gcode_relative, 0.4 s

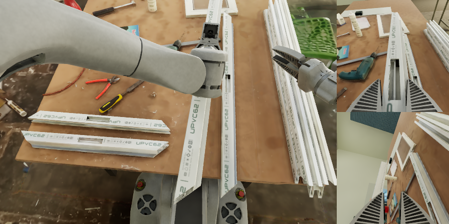R 723 -263 247, 82 54 -21, -4 -31 -95, 33. L 667 -25 271, 74 -3 -67, -7 -100 -4, 51. Camera 122 9 833, 51 10 -85, 10 -99 -6

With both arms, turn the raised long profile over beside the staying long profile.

T1 G91 G1 X8.9 Y-12.9 Z-3.9 A-6.5 B0.2 C1.1 S28.1
T2 G91 G1 X8.7 Y-1.0 Z-16.4 A-0.2 B-1.2 C0.5 S12.7
